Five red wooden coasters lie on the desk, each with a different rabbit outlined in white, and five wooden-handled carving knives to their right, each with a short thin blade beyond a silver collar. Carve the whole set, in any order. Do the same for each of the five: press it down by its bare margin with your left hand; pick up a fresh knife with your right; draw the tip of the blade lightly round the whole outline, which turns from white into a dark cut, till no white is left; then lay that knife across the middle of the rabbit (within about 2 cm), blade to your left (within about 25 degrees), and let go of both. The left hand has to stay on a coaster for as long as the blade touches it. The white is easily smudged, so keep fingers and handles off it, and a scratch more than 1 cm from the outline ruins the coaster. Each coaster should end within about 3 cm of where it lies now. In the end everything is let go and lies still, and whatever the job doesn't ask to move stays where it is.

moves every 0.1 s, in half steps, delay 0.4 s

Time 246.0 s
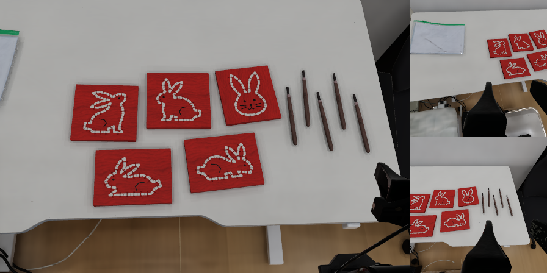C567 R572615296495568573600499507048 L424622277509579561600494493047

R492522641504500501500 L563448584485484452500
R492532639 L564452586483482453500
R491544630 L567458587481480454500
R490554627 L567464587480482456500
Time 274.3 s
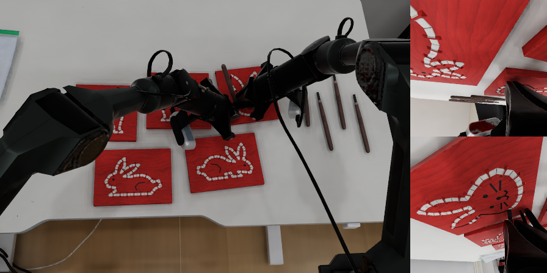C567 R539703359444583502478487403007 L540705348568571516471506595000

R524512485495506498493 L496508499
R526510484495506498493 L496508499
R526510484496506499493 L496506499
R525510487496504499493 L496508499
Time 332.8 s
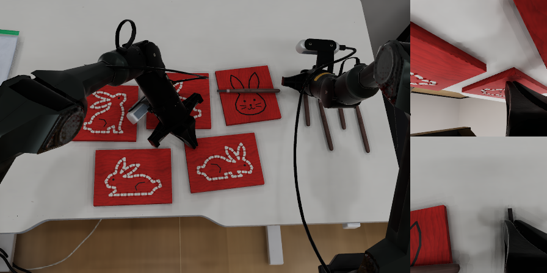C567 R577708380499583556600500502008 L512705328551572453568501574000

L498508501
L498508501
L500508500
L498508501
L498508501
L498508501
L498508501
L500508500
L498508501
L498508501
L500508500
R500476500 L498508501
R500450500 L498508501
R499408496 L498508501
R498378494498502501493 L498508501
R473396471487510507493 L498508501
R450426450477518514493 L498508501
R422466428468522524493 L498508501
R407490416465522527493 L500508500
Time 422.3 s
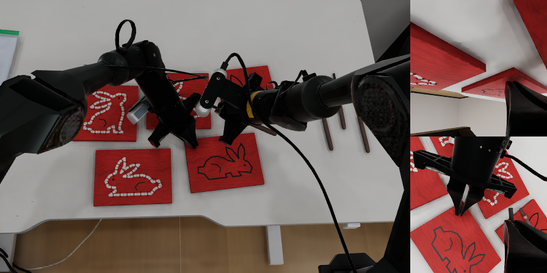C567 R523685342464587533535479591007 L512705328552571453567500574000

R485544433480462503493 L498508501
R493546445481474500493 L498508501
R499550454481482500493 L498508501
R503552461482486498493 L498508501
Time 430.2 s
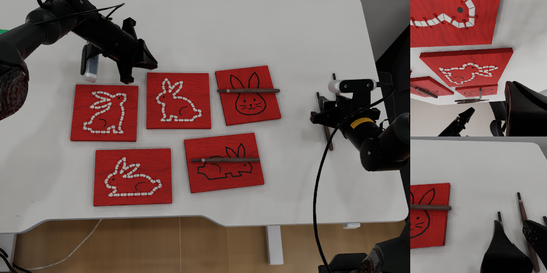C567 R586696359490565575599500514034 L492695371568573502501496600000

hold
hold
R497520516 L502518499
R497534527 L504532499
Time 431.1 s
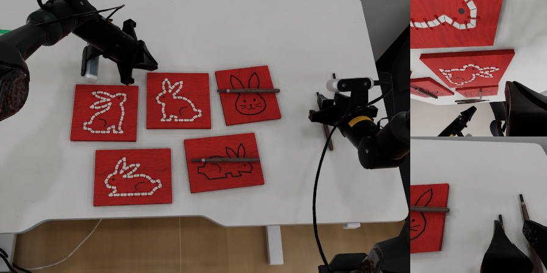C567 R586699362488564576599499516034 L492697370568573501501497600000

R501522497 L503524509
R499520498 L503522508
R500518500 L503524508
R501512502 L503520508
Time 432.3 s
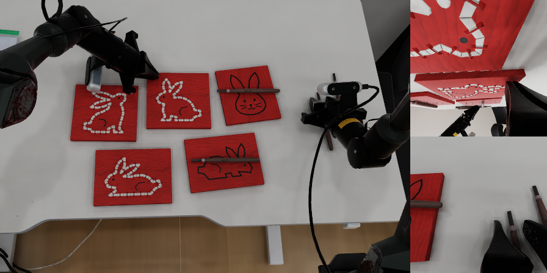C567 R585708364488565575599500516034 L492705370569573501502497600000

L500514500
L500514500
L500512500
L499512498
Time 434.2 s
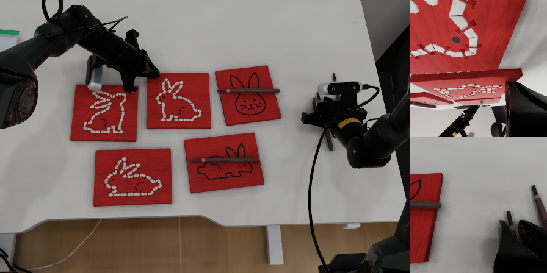C567 R586708364489565575599500515014 L493705371569572502502496600000

L499508496
L499508496
L499510496
L499510496
L499508496
L499510496
L499510496
L499508496
L499508496
L499508496
L499508496
L499510496
L499510496
R500474500 L499508496
R500450500 L499510496
R502410499500498494493 L499510496
R506386498499498490493 L499508496
R501402502496490478493 L499508496
R496428506491482469493 L499508496
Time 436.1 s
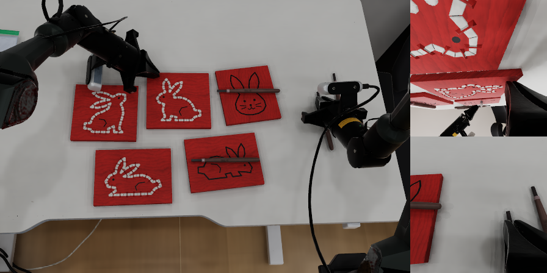C567 R586706365489565575599499515007 L493705371569572502502496600000

R486462509489476462493 L499510496
R484484510486474460493 L499508496
R482494515487472462493 L499508496
R481496519489472462493 L499510496
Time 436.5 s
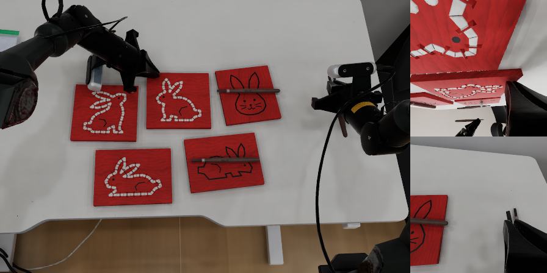C567 R586690367492565576598491518007 L493705371569572502502496600000

R478494523489472462493 L499508496
R476494521489470463493 L499508496
R471494521489470463493 L499510496
R471494519488468466493 L499510496
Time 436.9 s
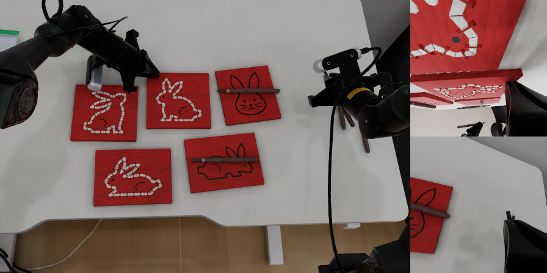C567 R583688368494571570590474535007 L493705371569572502502496600000

R469494520488468466493 L499508496
R464494519489466468493 L499510496
R461494516489466468493 L499510496
R459494515487466470493 L499510496
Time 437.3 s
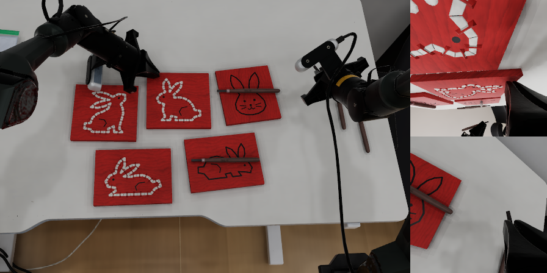C567 R578689371497576565575459552007 L493705371569572502502496600000

R455494512487464470493 L499508496
R453494510486464473493 L499508496
R449496505486462473493 L499510496
R446496504487462475493 L499508496
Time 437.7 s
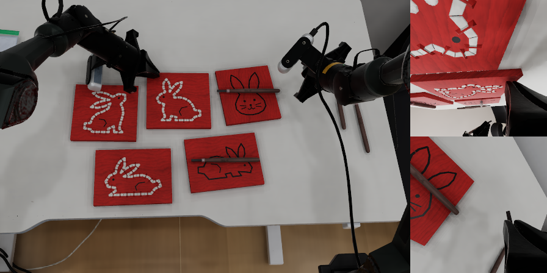C567 R572690374498580560555451568007 L493705371569572502502496600000

R445498500487460475493 L499508496
R444500497486460477493 L499510496
R442502493486460477493 L499510496
R442504491485458476493 L499510496
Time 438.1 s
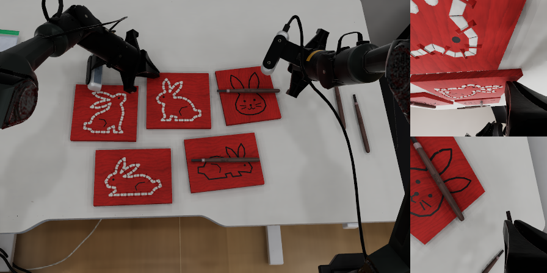C567 R564689376498584554531449580007 L493705371569572502502496600000

R441504489486456477493 L499508496
R443502488484458478493 L499510496
R442502485484458480493 L499510496
R441502483484460480493 L499508496
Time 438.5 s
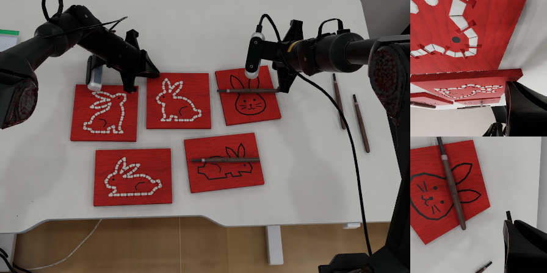C567 R555688377497587549506451587007 L493705371569572502502496600000

R440502479486458479493 L499510496
R441502476485458482493 L499510496
R439502473485456482493 L499508496
R441502470486454484493 L499508496
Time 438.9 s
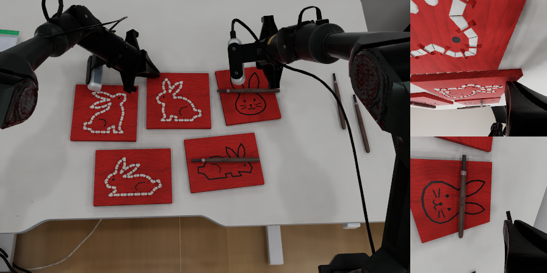C567 R545688376495590543479457588007 L493705371569572502502496600000

R437502467486456486493 L499510496
R437502465486456486493 L499510496
R422502477493460492493 L499508496
R408504486499462496493 L499508496
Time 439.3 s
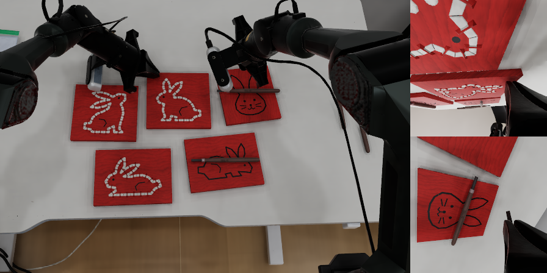C567 R535688374494593536454465582007 L493705371569572502502496600000

R416518496503474501493 L499510496
R428532500505482502493 L499508496
R454534501503490503493 L499508496
R465528504503494503493 L499510496
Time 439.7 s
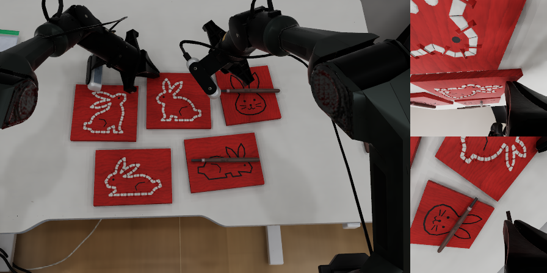C567 R523688371491595531433471569007 L493705371569572502502496600000

R478514504 L499510496
R485506505 L499508496
R492500503 L499508496
R496498501 L499510496
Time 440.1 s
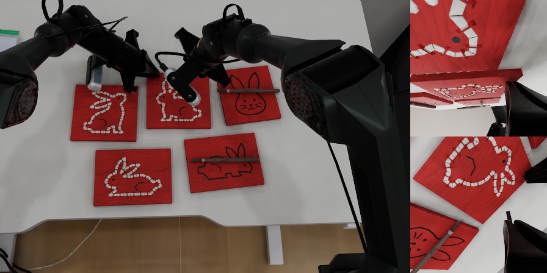C567 R512693370486594532426469560007 L493705371569572502502496600000

L499510496
L499508496
L499508496
L499510496
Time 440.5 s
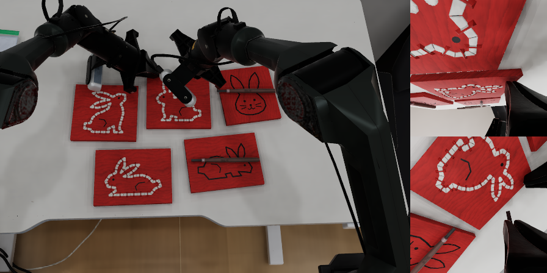C567 R510695371485593533426468559007 L493705371569572502502496600000

L499510496
L499508496
L499508496
L499510496
L499510496
L499508496
L499508496
L499508496
L499510496
L499510496
R496514501 L499508496
R491526505 L499510496
R493526505499498498493 L499510496
R496526501 L499508496
R498524501 L499508496
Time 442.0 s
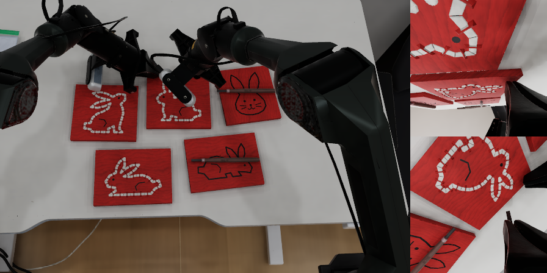C567 R510695371485593533426468559007 L493705371569572502502496600000

R501524502 L499510496
R501524502 L499510496
R501522502 L499508496
R501520502 L499508496
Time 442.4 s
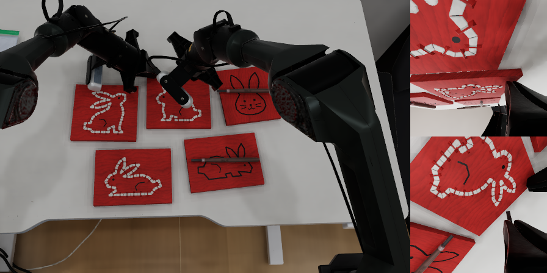C567 R509698372485594532426468559007 L493705371569572502502496600000

R501518502502498499493 L499510496
R500516500 L499510496
R500512500 L499508496
R499508503 L499508496
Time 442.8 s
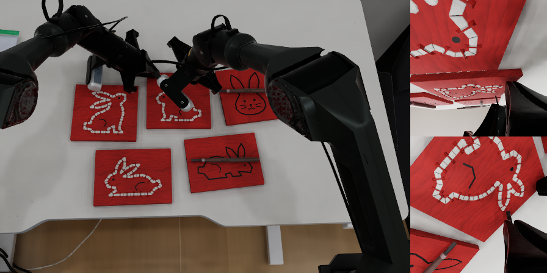C567 R509702371486594531426469560007 L493705371569572502502496600000

R501508502 L499510496
R501508502 L499510496
R500508500 L499508496
R500508500 L499508496
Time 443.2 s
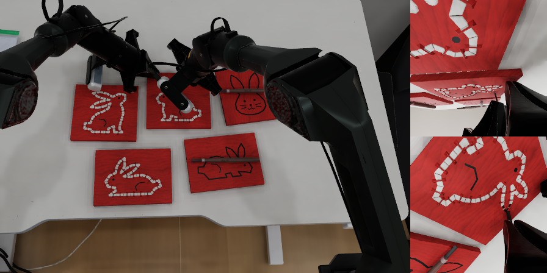C567 R509703371486594531426469560007 L493705371569572502502496600000

R500508500 L499510496
R502508499 L499510496
R503508497 L499508496
R503508497 L499508496
R503506497 L499508496
R503506497 L499508496
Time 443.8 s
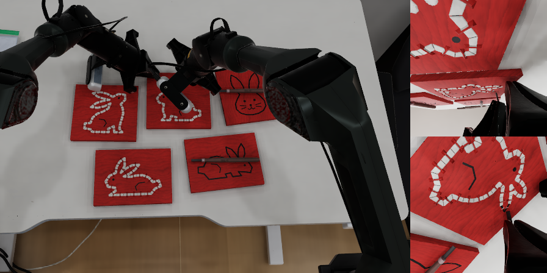C567 R509703371485594532425468559007 L493705371569572502502496600000

R503506497 L499510496
R501508496 L499510496
R498508494 L499508496
R494508489497498499493 L499508496
R490508484496496499493 L499510496
R487508481 L499508496
R484508480495496498493 L499508496
R483508476495496498493 L499510496
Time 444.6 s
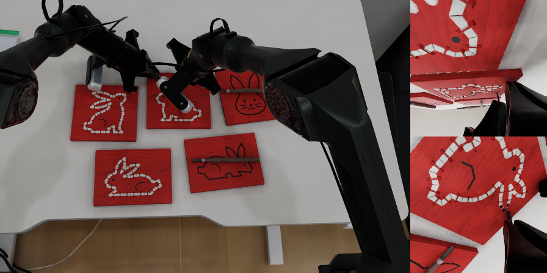C567 R509703372485593533425468558007 L493705371569572502502496600000

R482510474495496498493 L499510496
R487512470493496498493 L499508496
R491512469492498496493 L499508496
R491512469492498496493 L499510496
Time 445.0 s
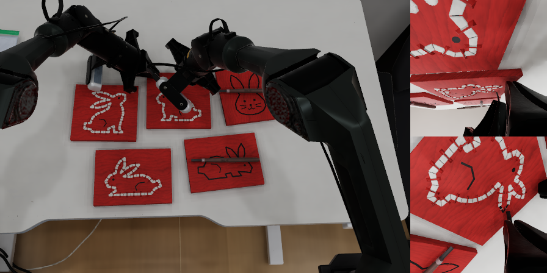C567 R508703371485593533425468557007 L493705371569572502502496600000

R491512467492496496493 L499508496
R490510465492496496493 L499508496
R488510466492496496493 L499510496
R489510463492496496493 L499510496
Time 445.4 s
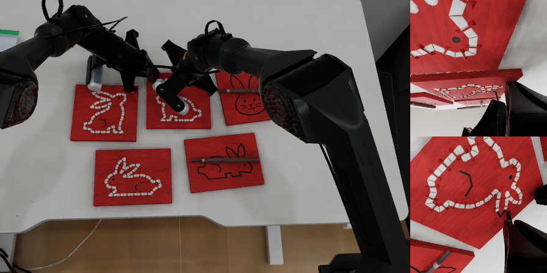C567 R506703370485593533424468556007 L493705371569572502502496600000

R489510462490496497493 L499508496
R490512461490496497493 L499508496
R490510461490496497493 L499510496
R490510459490496497493 L499508496
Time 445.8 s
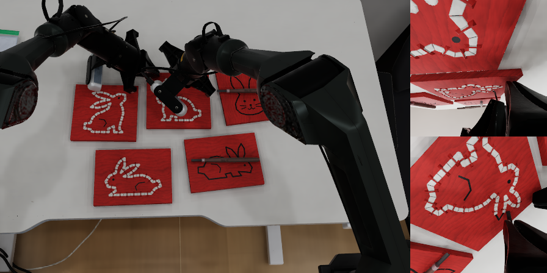C567 R505703370484593533423468555007 L493705371569572502502496600000

R492512458490496495493 L499510496
R495512462490498495493 L499508496
R498512465490498495493 L499508496
R499510468490498497493 L499510496
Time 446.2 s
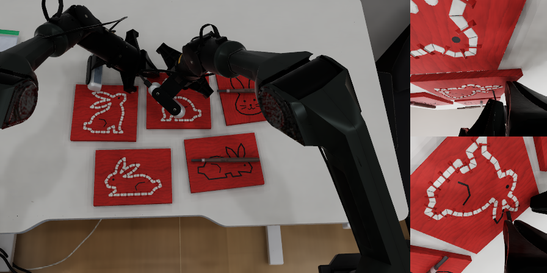C567 R504703369484593533422467554007 L493705371569572502502496600000

R500508470490498497493 L499510496
R498486475493498498493 L499508496
R497464480496500499493 L499508496
R497464491498500501493 L499510496
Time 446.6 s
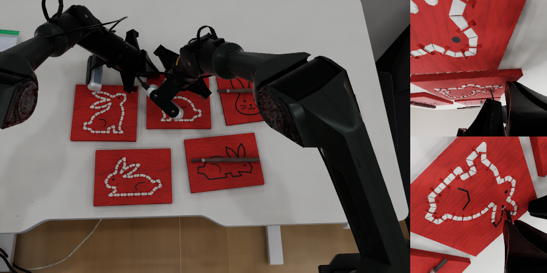C567 R503703368483593533422467553007 L493705371569572502502496600000

R493464509501502504493 L499510496
R489464534506504506493 L499508496
R484462550512506509493 L499508496
R484476550510506509493 L499510496
R489494542506506506493 L499508496
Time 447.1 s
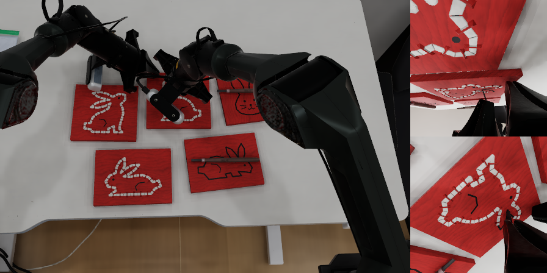C567 R503703365485594530421471553007 L493705371569572502502496600000

R495498529504504505493 L499508496
R497494520 L499510496
R496494514 L499510496
R498502511501502502493 L499508496
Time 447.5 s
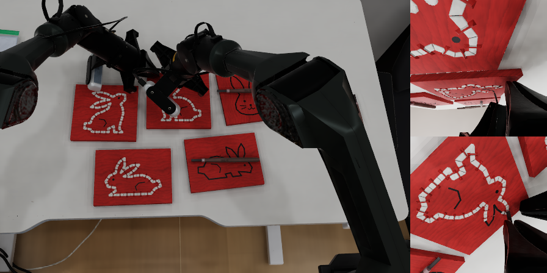C567 R501702369483593533422466553007 L493705371569572502502496600000

R502506506 L499508496
R504510501498502501493 L499510496
R510512492495504498493 L499508496
R516514486492502496493 L499508496
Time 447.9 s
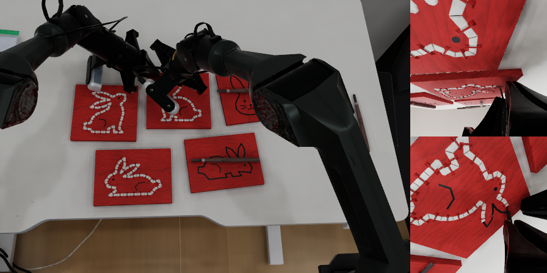C567 R500703371482592534423465553007 L493705371569572502502496600000

R517514483492502496493 L499510496
R518514479492502496493 L499508496
R519514476490502495493 L499508496
R520516474490502495493 L499508496
R520514472490502495493 L499510496
R521514469489502493493 L499510496
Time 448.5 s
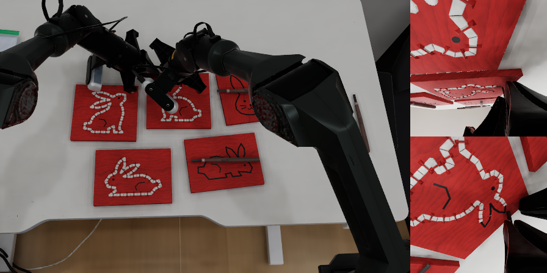C567 R500703372482592535423464553007 L493705371569572502502496600000

R522514465487500492493 L499508496
R522514465487500492493 L499508496
R521514463487500492493 L499510496
R523514462487500492493 L499510496
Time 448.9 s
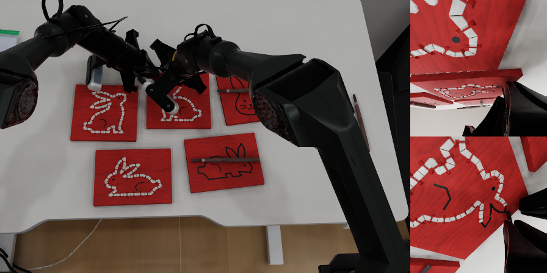C567 R500703372481591536423463552007 L493705371569572502502496600000

R522514467487502492493 L499508496
R519514470487502494493 L499508496
R518512472487502494493 L499508496
R517510475489500493493 L499508496
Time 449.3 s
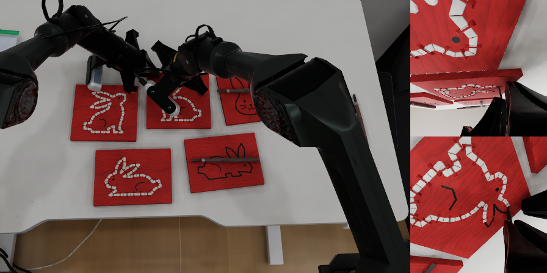C567 R501703371482592535423464553007 L493705371569572502502496600000

R514494480492500494493 L499510496
R509478484492500496493 L499508496
R509482484493502498493 L499508496
R509486488495502498493 L499510496
R504486494 L499508496
R502486495 L499508496
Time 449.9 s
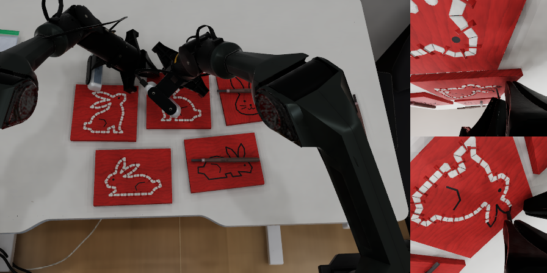C567 R502703370482592534423465553007 L493705371569572502502496600000

R502486495 L499510496
R502486495 L499510496
R502486495 L499508496
R501486497 L499508496
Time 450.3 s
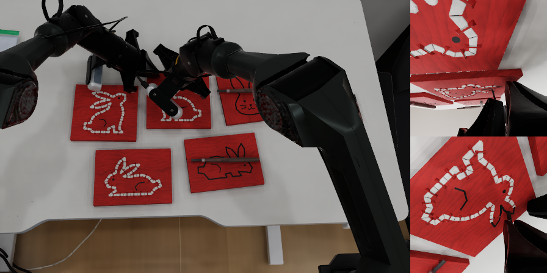C567 R502703368483593533422467554007 L493705371569572502502496600000

R498486501 L499508496
R495488504 L499508496
R494490506 L499510496
R494492506 L499510496
R496494506 L499508496
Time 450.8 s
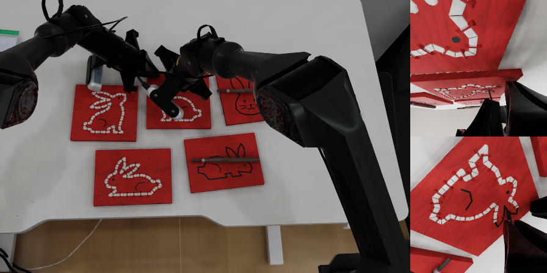C567 R503703367485594531422469555007 L493705371569572502502496600000

R498494505 L499508496
R498496505 L499510496
R498498505 L499510496
L499508496
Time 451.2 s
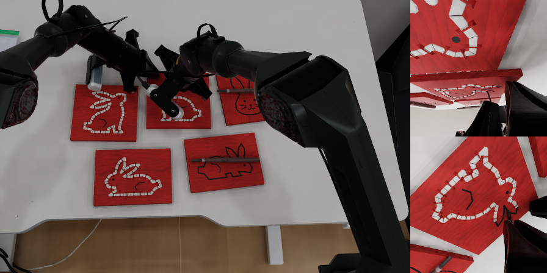C567 R503702367485594530422470555007 L493705371569572502502496600000

L499508496
L499510496
L499510496
L499508496
L499508496
L499510496
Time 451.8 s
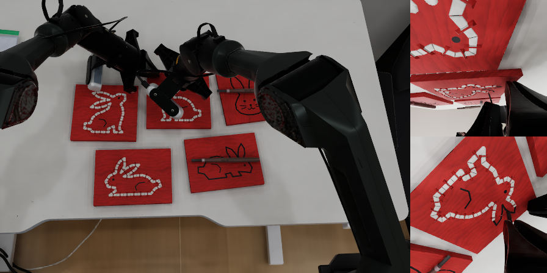C567 R503702367484594531422469555007 L493705371569572502502496600000

L499510496
L499508496
R502510499 L499508496
R502518499497498499493 L499510496
R502522495 L499508496
R504524488495498498493 L499508496
R505522479492500496493 L499508496
R506518475492500496493 L499508496
R508516474492500496493 L499508496
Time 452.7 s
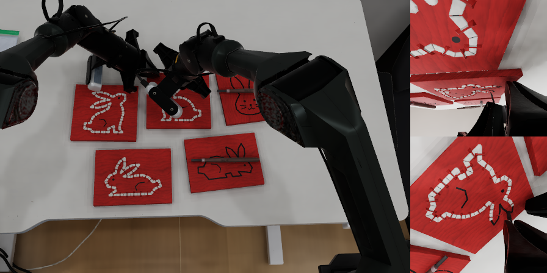C567 R502702368484593532422468554007 L493705371569572502502496600000

R506516470492498496493 L499510496
R506518468492498494493 L499508496
R505516466492498494493 L499508496
R506516468492498494493 L499508496
R507516472492498494493 L499508496
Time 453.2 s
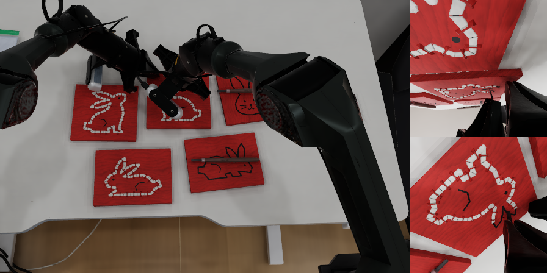C567 R503703367484594531422469554007 L493705371569572502501496600000

R507516476492498496493 L499510496
R507514478492500496493 L499510496
R504490482495500498493 L499508496
R504468486498500501493 L499508496
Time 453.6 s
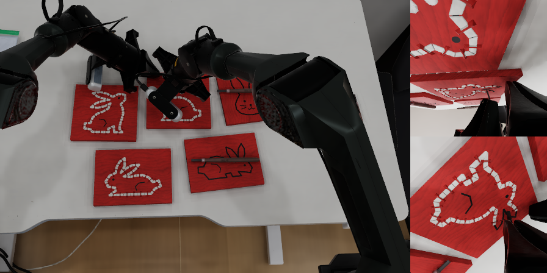C567 R502703366484594530421469554007 L493705371569572502501496600000

R501468496501500502493 L499510496
R497474510 L499510496
R494488525503502503493 L499508496
R494496536506504504493 L499508496
R495512534 L499510496
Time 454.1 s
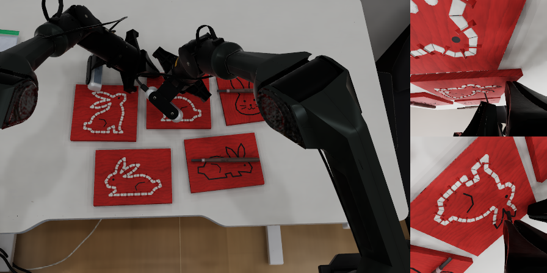C567 R502701365484594531422469554007 L493705371569572502501496600000

R502530525 L499510496
R506532511 L499508496
R508528499 L499508496
R508528493 L499508496
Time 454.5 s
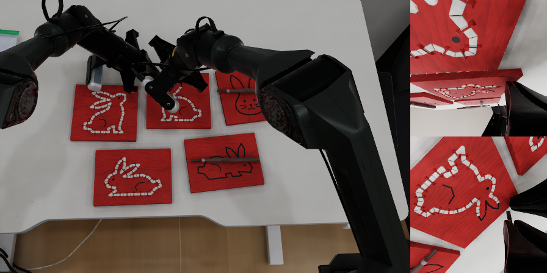C567 R500697370481592535423464552007 L493705371569572502501496600000

R506528494 L499508496
R505528490495500498493 L499510496
R504526486495500498493 L499510496
R502520480494498496493 L499508496
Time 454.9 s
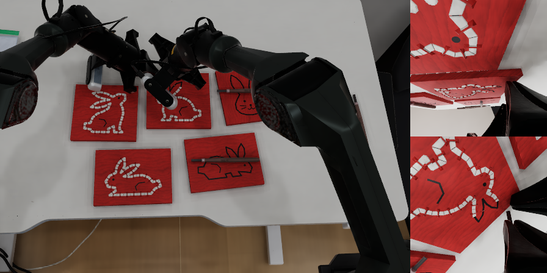C567 R499700373481591536423463553007 L493705371569572502501496600000

R500516475494498496493 L499508496
R501514474494498496493 L499510496
R498514471492496496493 L499508496
R499516468492496496493 L499508496
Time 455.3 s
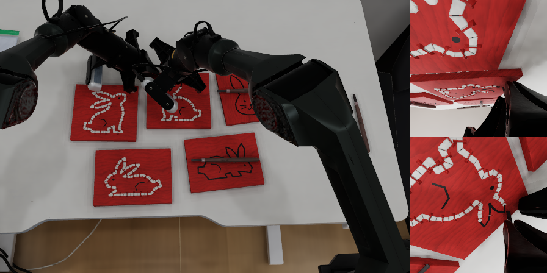C567 R500703372482592534423465553007 L493705371569572502501496600000

R501516468492498496493 L499510496
R503516467492498494493 L499510496
R504518469492498494493 L499508496
R506518468492498494493 L499508496
R509518465490498495493 L499510496
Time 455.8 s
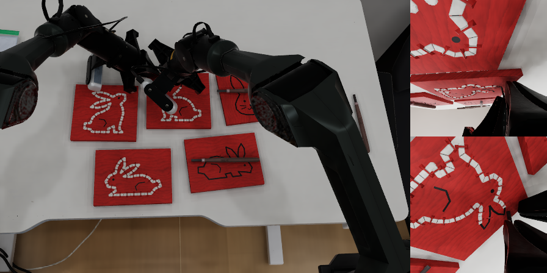C567 R499703371481592534422465553007 L493705371569572502501496600000

R511518464490498495493 L499508496
R511518466489498493493 L499508496
R513518466489498493493 L499508496
R513520466489498493493 L499508496
